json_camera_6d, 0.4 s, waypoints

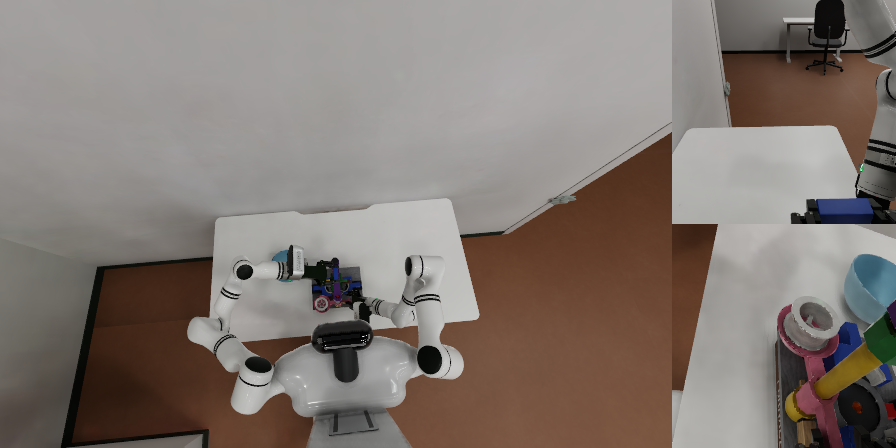R 54 318 1273, -55 5 83, -9 -100 0, 30. L -5 180 1075, 86 14 49, 6 93 -37, 44. Camera 1396, -1 -36 -93
{"right": {"position": [0.054, 0.318, 1.273], "rotation": [-0.830, 0.071, -0.553, -0.087, -0.996, 0.003], "gripper": 0.030}, "left": {"position": [-0.005, 0.180, 1.075], "rotation": [0.500, -0.347, -0.793, 0.061, 0.928, -0.368], "gripper": 0.044}}

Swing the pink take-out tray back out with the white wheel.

{"right": {"position": [0.063, 0.324, 1.261], "rotation": [-0.834, 0.035, -0.551, -0.058, -0.998, 0.025], "gripper": 0.030}, "left": {"position": [-0.003, 0.187, 1.096], "rotation": [0.491, -0.347, -0.799, 0.062, 0.929, -0.365], "gripper": 0.000}}
